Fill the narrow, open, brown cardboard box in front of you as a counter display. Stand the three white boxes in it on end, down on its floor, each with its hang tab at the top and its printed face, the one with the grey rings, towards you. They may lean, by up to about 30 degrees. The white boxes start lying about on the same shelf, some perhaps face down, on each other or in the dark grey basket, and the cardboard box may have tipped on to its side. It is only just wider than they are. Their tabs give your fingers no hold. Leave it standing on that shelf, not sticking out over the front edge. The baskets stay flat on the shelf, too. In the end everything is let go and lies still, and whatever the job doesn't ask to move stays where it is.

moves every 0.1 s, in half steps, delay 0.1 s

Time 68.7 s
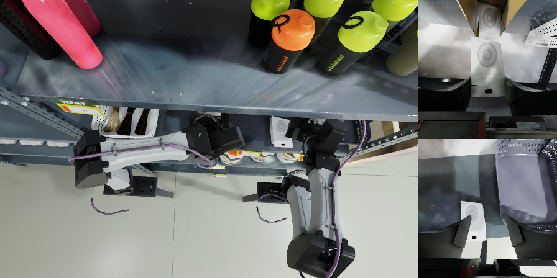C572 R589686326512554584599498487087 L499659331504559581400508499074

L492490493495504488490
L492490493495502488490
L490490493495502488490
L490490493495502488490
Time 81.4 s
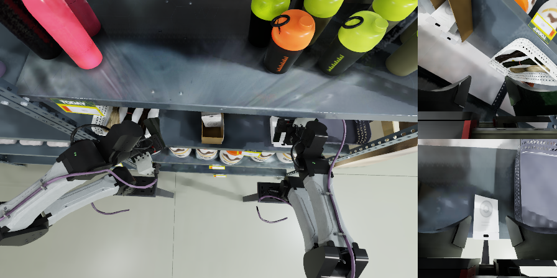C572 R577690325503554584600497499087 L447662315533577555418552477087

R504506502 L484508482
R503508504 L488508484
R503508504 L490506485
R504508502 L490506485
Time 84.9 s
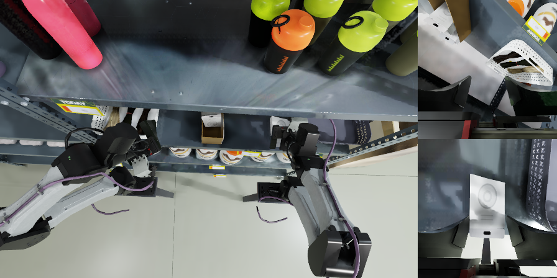C572 R576705319501570571600498500087 L445663313534577554418552476087

R498518492491500500500
R500512491494500499460
R499516486492500498460
R500506479489500499460
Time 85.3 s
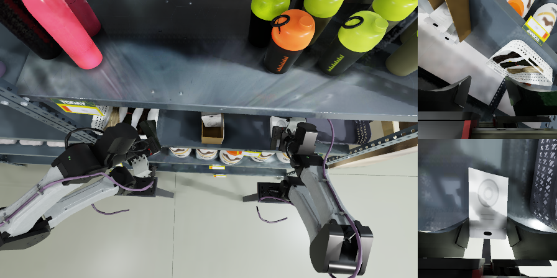C572 R575706318501572570600498500078 L445663313534577554418553476087

R498502470484500500460
R501478473486500497460
R504456480487498495490
R507444499494488481490
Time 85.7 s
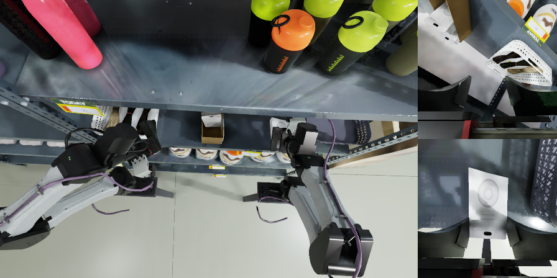C572 R575705316501575566600499500078 L445663312534577554419553476087

R509440516502478467490
R504448527509470459490
R501452535513468455490
R500458538511466454490
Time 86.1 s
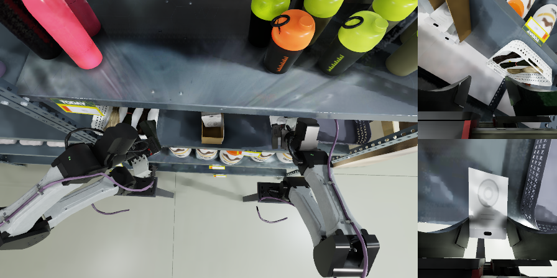C572 R574697319502572569598484514078 L445663312534577554419553476087

R498458542512466452490
R496456545514466453490
R494456545516468454490
R492456544516470454490
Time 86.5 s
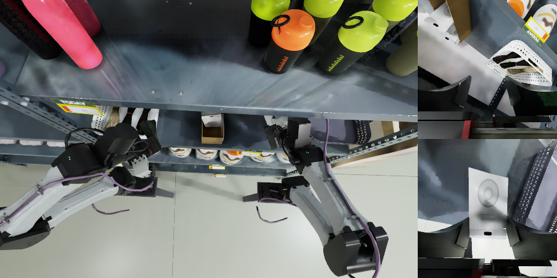C572 R572696322503572570588465533078 L445663312534577554419553476087

R489452546518470455490
R484452546518470455490
R482452545518472455490
R477450542518472455490
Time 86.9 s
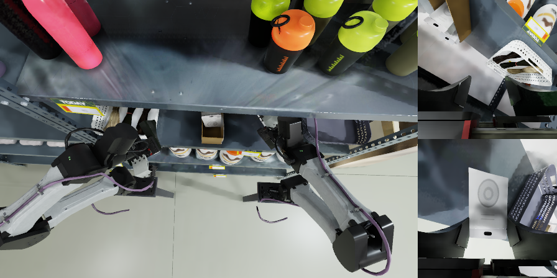C572 R569694325504569572571447546078 L445663312534577554419553476087

R475448541518472455490
R473448538519474456490
R472448535518474455490
R469450531518474455490
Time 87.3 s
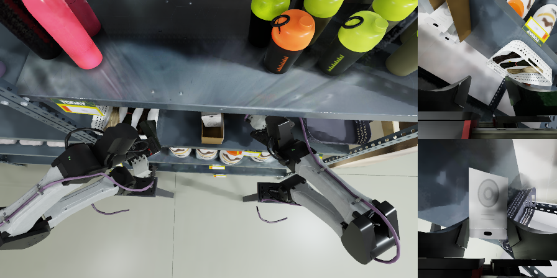C572 R562691328504565576546432556078 L445663312534577554419553476087

R469448528516474454490
R471454520512474452490
R475458512508474452490
R477460505506474451490
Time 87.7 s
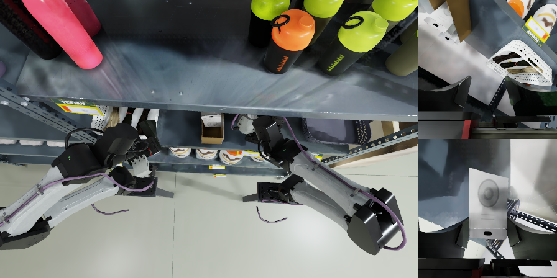C572 R557688329504563578524424560078 L445663312534577554419553476087

R477458501505472448490
R478458495502470446490
R480458491500470445490
R483456489500470445490
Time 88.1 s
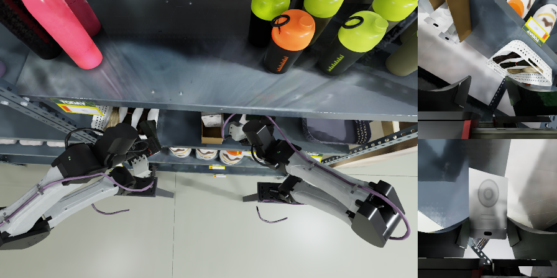C572 R551683328502561580497420561078 L445663312534577554419553476087

R484456487500470445490
R485452485500470445490
R485448485500470445490
R485444485501470444490
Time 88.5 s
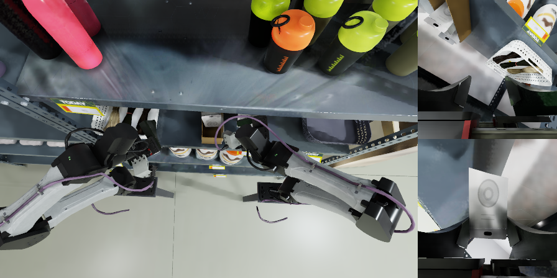C572 R545677326499560580470424557078 L445663312534577554419553476087

R485444485501468444490
R485444485501468444490
R484442487501468444490
R482440488501468444490
